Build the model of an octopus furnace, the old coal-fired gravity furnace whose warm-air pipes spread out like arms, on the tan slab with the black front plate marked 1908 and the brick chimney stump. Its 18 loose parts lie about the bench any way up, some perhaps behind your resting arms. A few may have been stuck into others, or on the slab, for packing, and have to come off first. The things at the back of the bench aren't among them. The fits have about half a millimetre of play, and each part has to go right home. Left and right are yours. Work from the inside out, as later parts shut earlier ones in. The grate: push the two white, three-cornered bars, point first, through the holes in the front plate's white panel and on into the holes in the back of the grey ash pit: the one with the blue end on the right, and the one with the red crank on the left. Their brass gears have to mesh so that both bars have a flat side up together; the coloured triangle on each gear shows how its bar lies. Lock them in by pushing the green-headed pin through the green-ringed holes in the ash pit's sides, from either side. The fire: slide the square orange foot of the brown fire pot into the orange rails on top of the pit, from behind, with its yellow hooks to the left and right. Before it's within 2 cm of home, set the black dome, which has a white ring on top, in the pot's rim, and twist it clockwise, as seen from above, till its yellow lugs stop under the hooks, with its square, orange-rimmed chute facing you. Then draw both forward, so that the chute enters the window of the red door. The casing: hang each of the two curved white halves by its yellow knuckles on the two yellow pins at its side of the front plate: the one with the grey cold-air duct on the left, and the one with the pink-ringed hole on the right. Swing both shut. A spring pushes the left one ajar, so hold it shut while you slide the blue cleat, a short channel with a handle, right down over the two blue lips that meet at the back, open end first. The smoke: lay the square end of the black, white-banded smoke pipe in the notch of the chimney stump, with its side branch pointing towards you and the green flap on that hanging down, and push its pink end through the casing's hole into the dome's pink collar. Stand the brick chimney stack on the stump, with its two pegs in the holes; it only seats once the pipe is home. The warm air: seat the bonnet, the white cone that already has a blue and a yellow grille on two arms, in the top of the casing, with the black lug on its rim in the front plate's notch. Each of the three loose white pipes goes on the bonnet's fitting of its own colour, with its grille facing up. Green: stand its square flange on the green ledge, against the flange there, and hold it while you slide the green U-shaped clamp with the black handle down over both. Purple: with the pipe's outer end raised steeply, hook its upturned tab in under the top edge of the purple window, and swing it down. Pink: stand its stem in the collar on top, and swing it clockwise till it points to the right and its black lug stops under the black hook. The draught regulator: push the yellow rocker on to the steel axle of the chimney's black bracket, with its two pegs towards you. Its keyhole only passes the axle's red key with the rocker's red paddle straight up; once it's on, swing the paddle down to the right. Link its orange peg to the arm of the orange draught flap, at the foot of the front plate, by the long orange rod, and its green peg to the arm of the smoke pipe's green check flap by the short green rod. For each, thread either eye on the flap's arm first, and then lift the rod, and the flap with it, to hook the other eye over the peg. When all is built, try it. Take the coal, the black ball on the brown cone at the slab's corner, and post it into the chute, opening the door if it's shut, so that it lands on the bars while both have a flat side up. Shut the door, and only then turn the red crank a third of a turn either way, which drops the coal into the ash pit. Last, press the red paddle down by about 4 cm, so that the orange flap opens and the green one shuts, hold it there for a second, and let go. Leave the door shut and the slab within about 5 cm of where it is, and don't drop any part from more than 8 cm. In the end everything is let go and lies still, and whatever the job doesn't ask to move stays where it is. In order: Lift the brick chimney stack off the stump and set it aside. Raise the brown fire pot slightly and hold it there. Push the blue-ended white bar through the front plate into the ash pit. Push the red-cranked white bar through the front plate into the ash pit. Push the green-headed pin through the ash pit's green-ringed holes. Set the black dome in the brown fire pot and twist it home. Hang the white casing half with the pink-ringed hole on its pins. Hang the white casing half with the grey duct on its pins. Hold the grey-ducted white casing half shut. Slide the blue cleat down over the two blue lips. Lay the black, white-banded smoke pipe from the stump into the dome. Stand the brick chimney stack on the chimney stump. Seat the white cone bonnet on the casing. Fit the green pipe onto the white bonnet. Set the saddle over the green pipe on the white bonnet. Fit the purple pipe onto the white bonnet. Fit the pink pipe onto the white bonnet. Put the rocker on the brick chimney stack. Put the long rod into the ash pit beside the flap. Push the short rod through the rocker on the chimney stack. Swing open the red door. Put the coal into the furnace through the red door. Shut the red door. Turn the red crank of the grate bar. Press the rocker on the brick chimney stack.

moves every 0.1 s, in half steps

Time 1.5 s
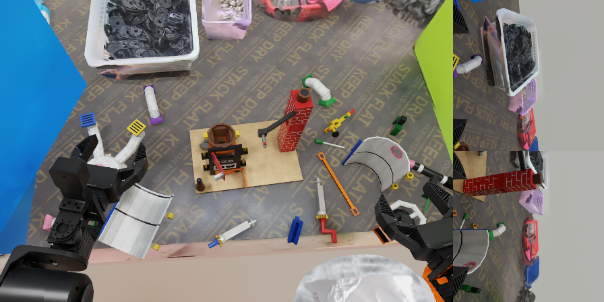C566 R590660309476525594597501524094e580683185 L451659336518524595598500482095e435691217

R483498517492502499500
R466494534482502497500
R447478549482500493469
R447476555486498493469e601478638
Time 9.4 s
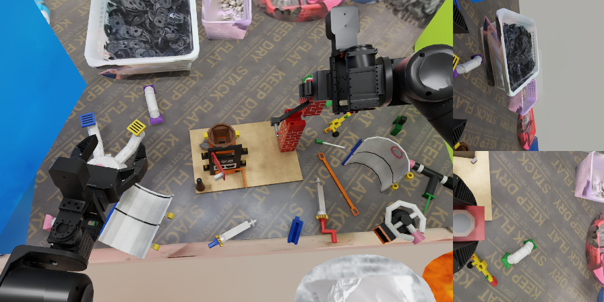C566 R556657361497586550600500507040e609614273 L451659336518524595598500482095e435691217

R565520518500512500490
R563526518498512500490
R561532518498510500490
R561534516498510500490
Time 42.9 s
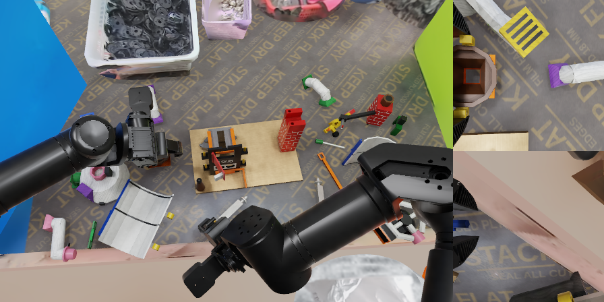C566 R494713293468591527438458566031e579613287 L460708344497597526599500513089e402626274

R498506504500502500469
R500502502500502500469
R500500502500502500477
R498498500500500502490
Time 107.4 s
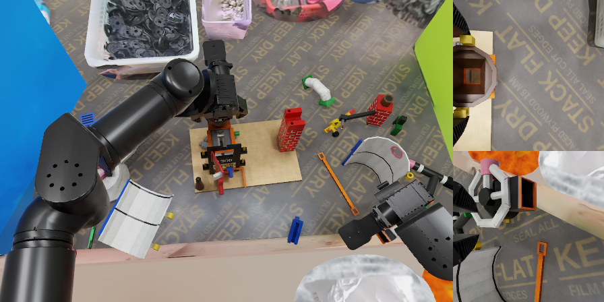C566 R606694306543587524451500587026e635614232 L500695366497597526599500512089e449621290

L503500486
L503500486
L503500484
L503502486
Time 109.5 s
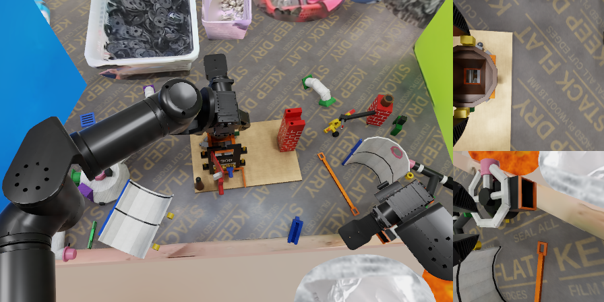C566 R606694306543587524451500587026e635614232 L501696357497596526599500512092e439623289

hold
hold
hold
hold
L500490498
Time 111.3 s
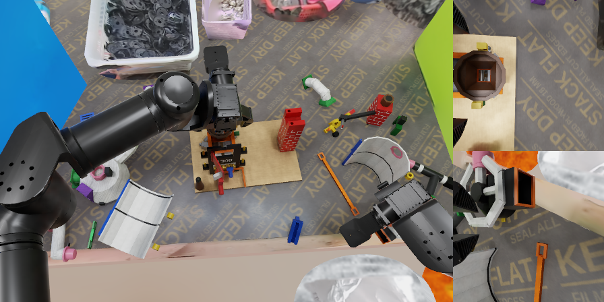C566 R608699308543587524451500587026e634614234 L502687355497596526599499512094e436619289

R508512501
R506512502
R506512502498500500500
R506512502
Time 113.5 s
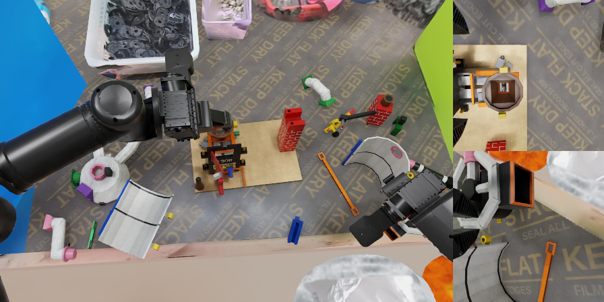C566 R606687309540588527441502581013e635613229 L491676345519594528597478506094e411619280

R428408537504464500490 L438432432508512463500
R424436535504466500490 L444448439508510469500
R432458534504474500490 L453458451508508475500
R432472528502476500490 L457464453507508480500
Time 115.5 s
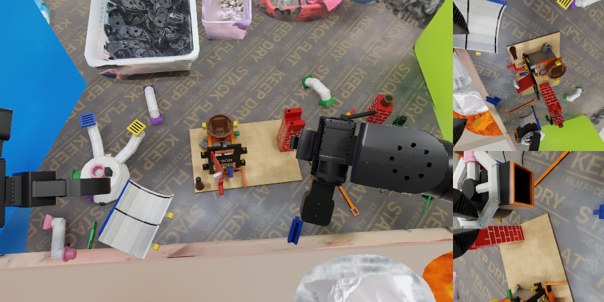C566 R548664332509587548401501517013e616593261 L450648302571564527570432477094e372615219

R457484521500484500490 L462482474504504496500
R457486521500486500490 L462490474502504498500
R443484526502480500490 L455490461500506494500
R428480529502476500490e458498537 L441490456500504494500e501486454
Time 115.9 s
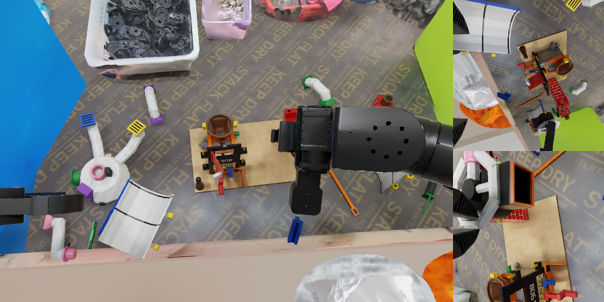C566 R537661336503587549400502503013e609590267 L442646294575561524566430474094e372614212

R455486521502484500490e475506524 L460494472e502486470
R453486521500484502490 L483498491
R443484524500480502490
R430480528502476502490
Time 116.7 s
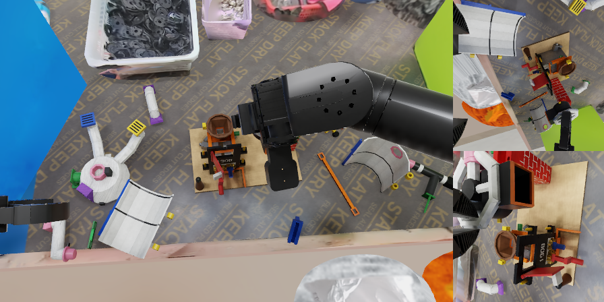C566 R515657344489587547403501475013e593588277 L438646292575561524566429473094e372613209

R455484523502486500490e463506520
R455488521502484502490e463512520
R441492526500478502490
R428490527500474500490
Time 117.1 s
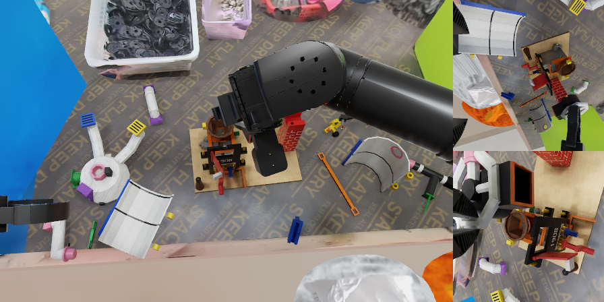C566 R504656348482587545408501461013e583589281 L438646292575561524566429473094e372613209

R440512526502476500490
R449534523502476502490
R459546517500476500490
R473542512500486500490
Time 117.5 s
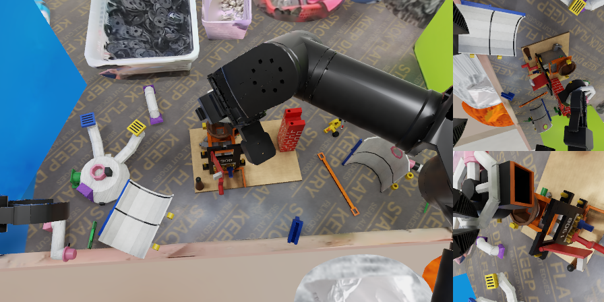C566 R494662352474587542416502446013e573592285 L438646292575561524566429473094e372613209

R486536507500494500490e491532511
R494534504500496500490e499532510 Le500488500
R492526501 Le500488500
R492518501500496502490
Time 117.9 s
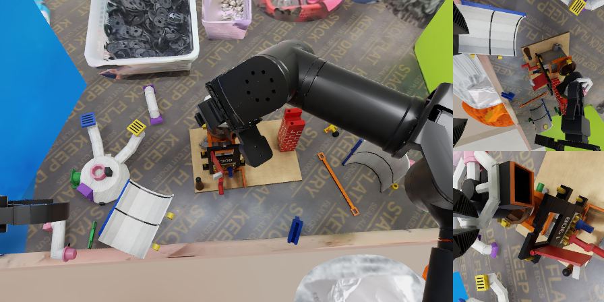C566 R493669353473587541418502443013e572597286 L438646292575561524566430473094e372612208

R492514502
R494512500
R496510502500498500490
R498510502
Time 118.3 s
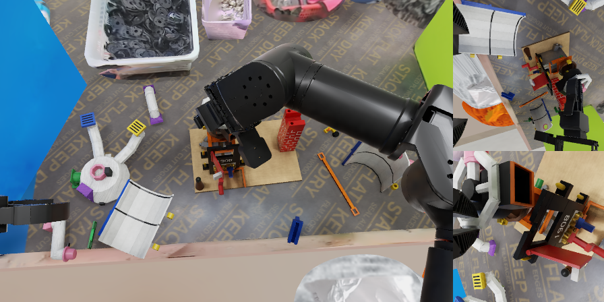C566 R492671353472587541419501442013e572599287 L438646292575561524566429473094e372612208

R498512502
R498512502500498500490
R498506502
hold
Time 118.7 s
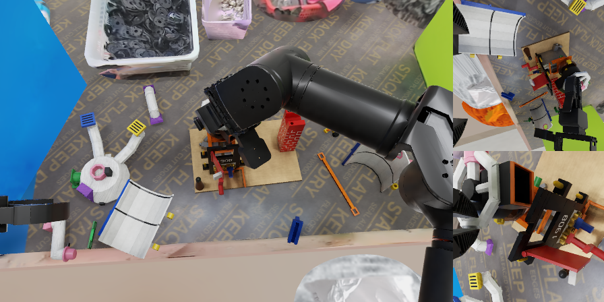C566 R492674353472587540419501441013e571600287 L438646292575561524566429473094e372611208

Re502510502
Re502510502
hold
R500496502
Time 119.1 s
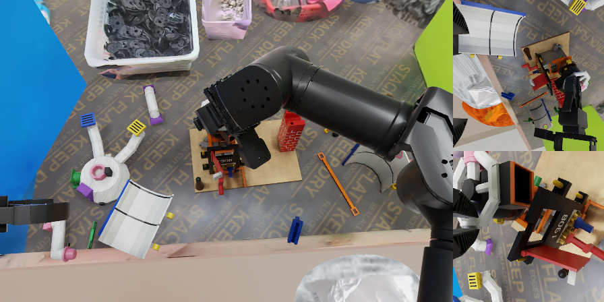C566 R492674353472587540419501441013e571601287 L438646292575561524566429473094e372611208

hold
hold
hold
hold
hold
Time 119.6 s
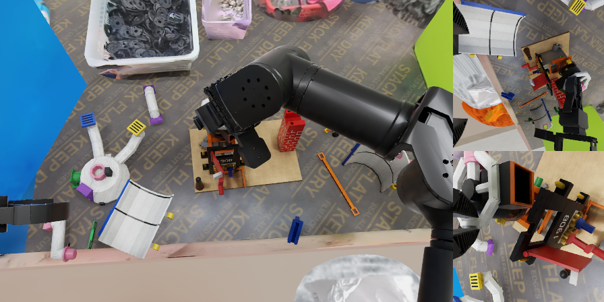C566 R492673353472587540419501441013e571601287 L438646292575561524566429473094e372611208

hold
R500506498
R498510498498500502490
R496510498
R496504498
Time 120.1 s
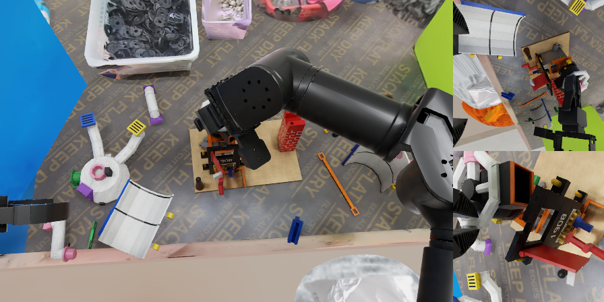C566 R492675353471587540419500441013e572602287 L438646292575561524566429473094e372611208

hold
R498506500
R498510500
R498510498
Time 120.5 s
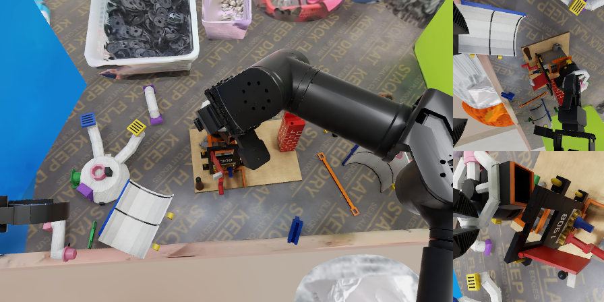C566 R492676353471587540419500441013e572602287 L438646292575561524566429473094e372611208

R498510498
R500514498
R500512496
R500512496
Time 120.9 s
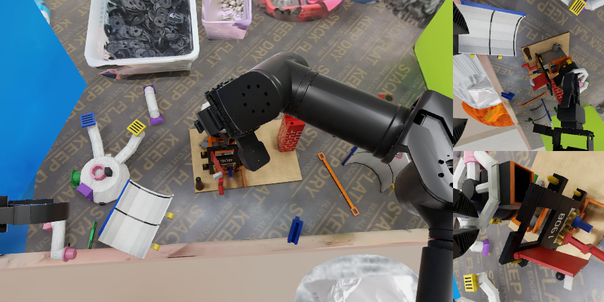C566 R492677353471587540419500441013e572603287 L438646292575561524566429473094e372611208

R498512498
R500512498
R500510498
R500500500
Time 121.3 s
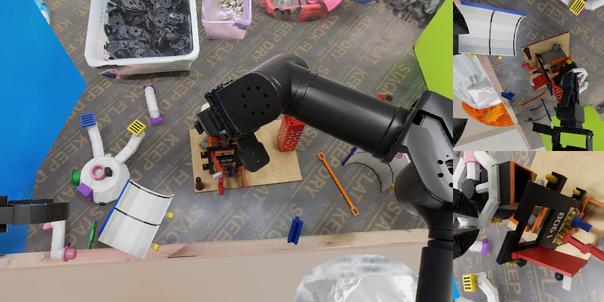C566 R492678353471587540419500441013e572604287 L438646292575561524566429473094e372611208

hold
hold
hold
hold
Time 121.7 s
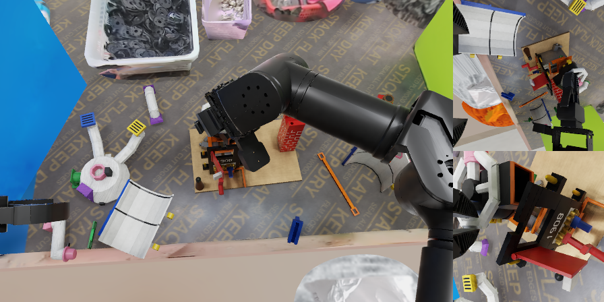C566 R492678353471587540419500441013e572604287 L438646292575561524566429473094e372611208

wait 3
R500502498
R500502498498498502490
R500504498
R500504500
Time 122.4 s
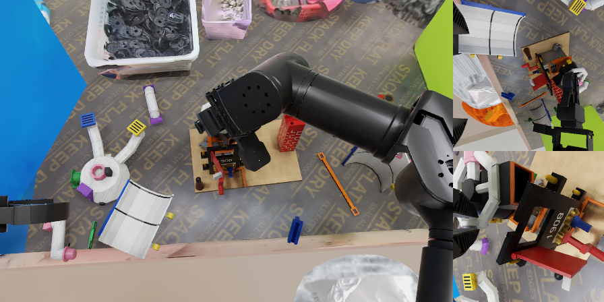C566 R492678353470587539420499440013e572604287 L438646292575561524566429473094e372611208

R500504500
R500504500
R500504498
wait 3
R496500504502514500490
R495498508502528500490
R493498508500532500490
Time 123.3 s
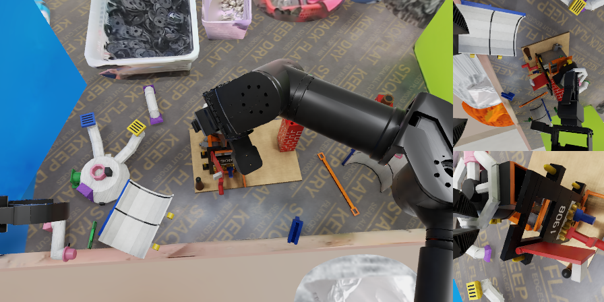C566 R491678354476587543413500452013e571605288 L438646292575561524566429473094e372611208

R495498510500532500490
R495498510500530500490
R495498510500530500490
R497498512500532500490
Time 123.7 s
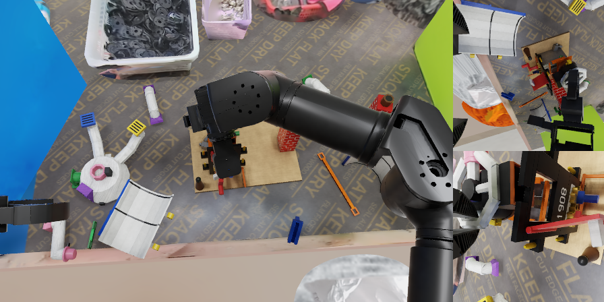C566 R491678356487587547404500473013e568608288 L438646292575561524566429473094e372611208

R497498512500532500490e482526503
R497498512500532500490e480528503
R499498512500532502490
R499498508500520502490
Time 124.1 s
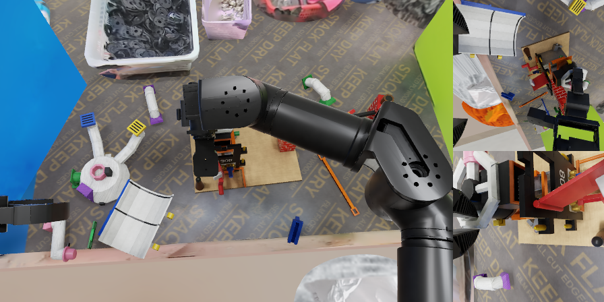C566 R491678358497587549400500494014e565612289 L438646292575561524566429473094e372611208

R498498504500506502490
R498498504
R498498500500494500490
R498498498500486500490
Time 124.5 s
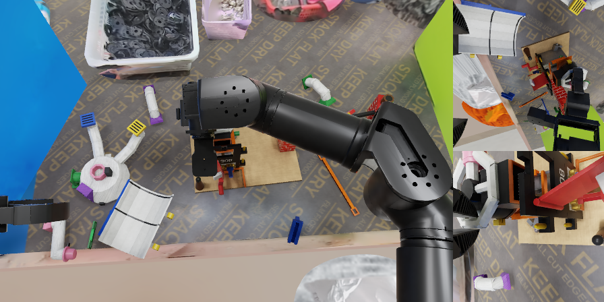C566 R491678358496587549400500492013e565612289 L438646292575561524566429473094e372611208

R498498498500488500490
hold
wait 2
R502498498
R502498496502502500490
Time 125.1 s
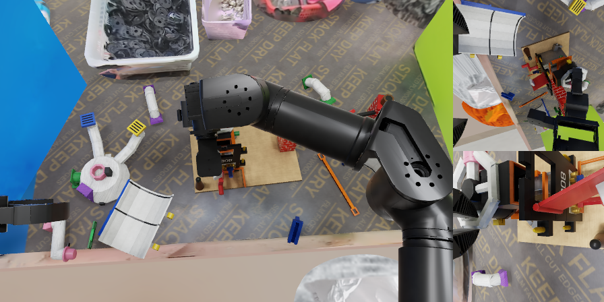C566 R490678358494587549401500489013e566612289 L438646292575561524566429473094e372611208

R501498492
R501500490
R501500488
R501500488
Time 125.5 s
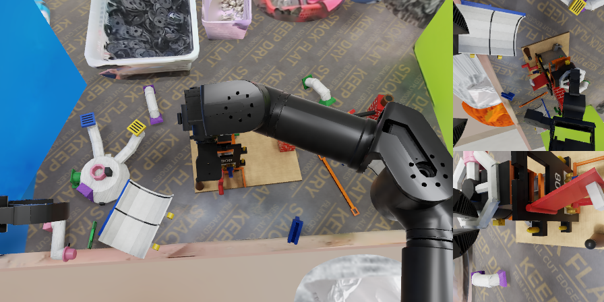C566 R491678356495587550401500489013e567612289 L438646292575561524566429473094e372611208

R501500488
R501500488
R501500488
R501500488
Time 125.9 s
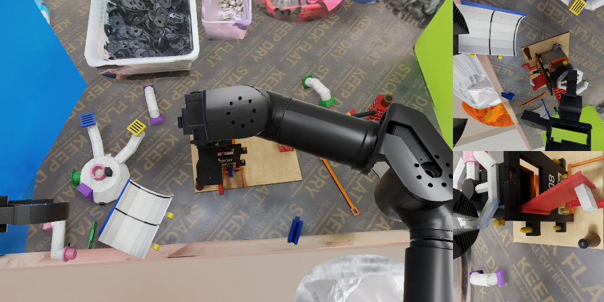C566 R491678354495587550401500489013e569612289 L438646292575561524566429473094e372611208

R501500488
R501500488
R501500488
R501500488
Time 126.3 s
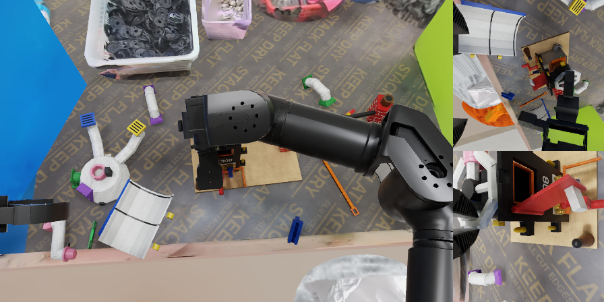C566 R491678352495587550401500489013e570613289 L438646292575561524566429473094e372611208

R499500492e508512499
R500500494e504512500
R498500496
R498500496
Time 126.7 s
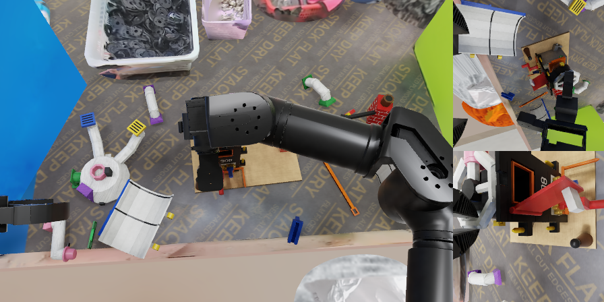C566 R492678351495587550401500489013e571614288 L438646292575561524566429473094e372611208

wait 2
R498500498500500502516
R498500498500500502516
R500500498500500500514
R502500502500500500506
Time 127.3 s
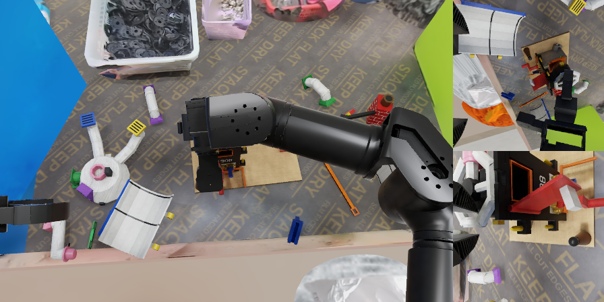C566 R491678351494587550401500489027e571614288 L438646292575561524566429473094e372611208

hold
hold
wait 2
R502490496
R501482490
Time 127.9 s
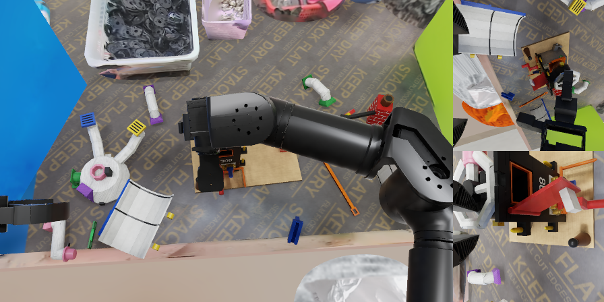C566 R492677350495587549401500489028e572614288 L438646292575561524566429473094e372611208

R501462480
R500450472
R499464482
R498486494
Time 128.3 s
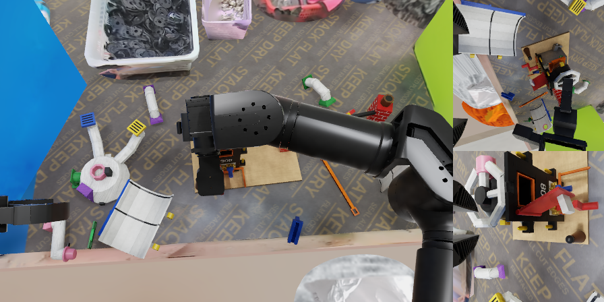C566 R492671347494587550401500489028e574611288 L438646292575561524566429473094e372611208

hold
hold
R516498497498508502500
R530498496496516506500
R550500495493526510500
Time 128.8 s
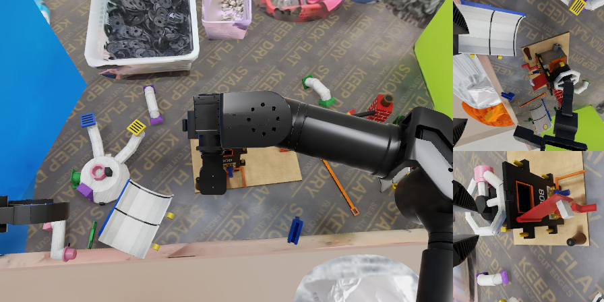C566 R495670347496587549400498495028e577612287 L438646292575561524566429473094e372611208

R560502492491532513500
R566500492491536515500
R563500488491534515500
R563500490491534515500
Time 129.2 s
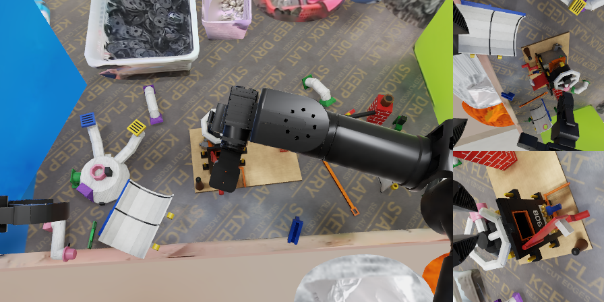C566 R510670346499590544404487524028e589615284 L438646292575561524566429473094e372611208

R563500490491534515500
R563502490491534515500
R563502490491536515500
R563500490491536515500
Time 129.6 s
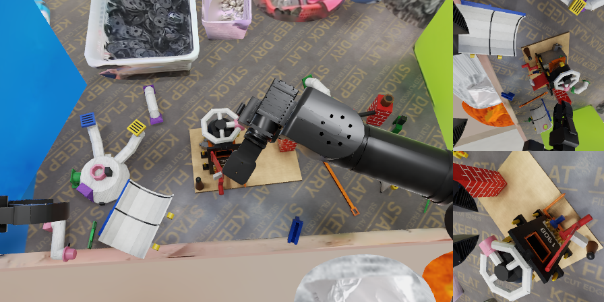C566 R523670344500592538415480549028e599618279 L438646292575561524566429473094e372611208

R564500492491534515500
R566500492493534514500
R566500492493536512500
R563500490491536513500
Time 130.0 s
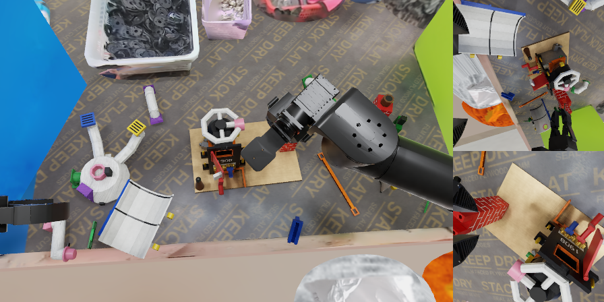C566 R537669343500594533433475570028e607620273 L438646292575561524566429473094e372611208

R562500492491534515500
R566500492491534515500e536494470
R566500492491536515500e534490470
R566496494493536514500
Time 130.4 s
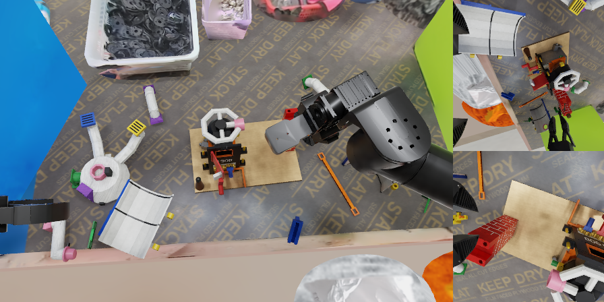C566 R551669342498596527456475586028e614620267 L438646292575561524566429473094e372611208

R564498494493534514500
R566498494493536514500
R564500494491536515500
R564498494491536515500
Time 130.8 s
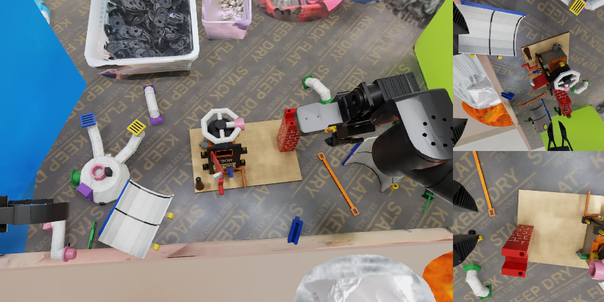C566 R564669340494597522482477596028e620620261 L438646292575561524566429473094e372611208

R566498496493536512500
R568500496493536512500
R566500496491536515500
R568498498491536515500
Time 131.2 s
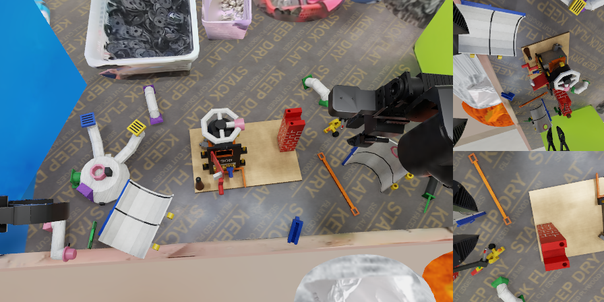C566 R575669339490598519506482598028e623620257 L438646292575561524566429473094e372611208

R568498498493536514500
R568500496493538514500
R568500496491538515500
R540500497495522508500
